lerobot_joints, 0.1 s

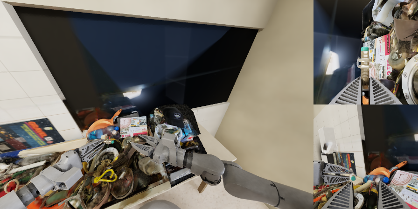R joints -52 -65 -45 -142 44 0 1, 360 126 313, 43 90 -8, 89 -43 -10, 47. L joints 110 22 -44 -121 37 -44 -7, 383 335 271, 90 -40 -19, -24 -9 -97, 13. Base. Camera 51 24 711, 86 0 -50, 0 -100 0
{"right_j1.pos": -51.7, "right_j2.pos": -64.9, "right_j3.pos": -45.0, "right_j4.pos": -141.6, "right_j5.pos": 44.2, "right_j6.pos": 0.0, "right_j7.pos": 0.6, "right_grip.pos": 39, "left_j1.pos": 109.9, "left_j2.pos": 22.4, "left_j3.pos": -44.1, "left_j4.pos": -121.2, "left_j5.pos": 36.7, "left_j6.pos": -43.8, "left_j7.pos": -6.5, "left_grip.pos": 11, "forward.pos": 0.0, "left.pos": 0.0, "turn_left.pos": 0.0}

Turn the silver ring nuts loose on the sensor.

{"right_j1.pos": -51.7, "right_j2.pos": -64.9, "right_j3.pos": -45.0, "right_j4.pos": -141.6, "right_j5.pos": 44.2, "right_j6.pos": 0.0, "right_j7.pos": 0.6, "right_grip.pos": 41, "left_j1.pos": 106.7, "left_j2.pos": 26.9, "left_j3.pos": -37.0, "left_j4.pos": -126.1, "left_j5.pos": 43.4, "left_j6.pos": -44.0, "left_j7.pos": -1.4, "left_grip.pos": 0, "forward.pos": 0.0, "left.pos": 0.0, "turn_left.pos": 0.0}
